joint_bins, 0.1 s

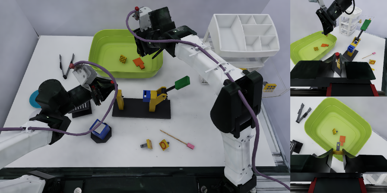R joints 29 128 119 -30 -7 -4, 520 -4 178, 63 48 -62, 59 -81 -2, 34. L joints -17 78 27 49 36 0, 332 102 196, 60 -80 -2, -80 -60 0, 12. Camera -3 6 704, 49 -3 -87, -1 -100 3

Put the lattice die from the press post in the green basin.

128 135 131 129 131 130 0 128 128 128 128 128 128 0
